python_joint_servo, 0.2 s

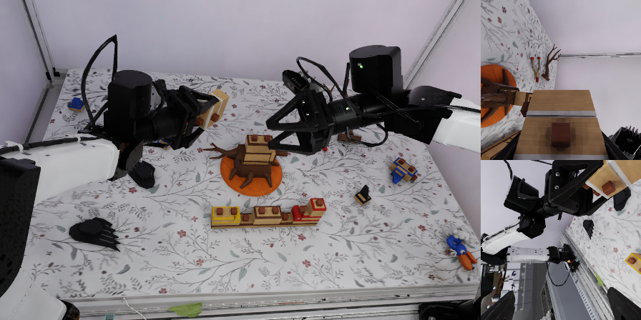R joints 48 105 91 -18 -46 49, 263 45 291, -9 93 -35, 33 -31 -89, 94. L joints -21 89 48 25 33 -79, 381 152 224, 55 -80 -22, 9 -21 97, 63. Camera -122 206 699, 62 -18 -77, -10 -98 15
right.servo_j([0.839, 1.824, 1.588, -0.309, -0.799, 0.863])
right.gripper.move(0.094)
left.servo_j([-0.368, 1.559, 0.838, 0.429, 0.581, -1.381])
left.gripper.move(0.063)

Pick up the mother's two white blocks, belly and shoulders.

right.servo_j([0.761, 1.940, 1.607, -0.046, -0.994, 1.006])
right.gripper.move(0.095)
left.servo_j([-0.418, 1.485, 0.728, 0.767, 0.628, -1.446])
left.gripper.move(0.050)
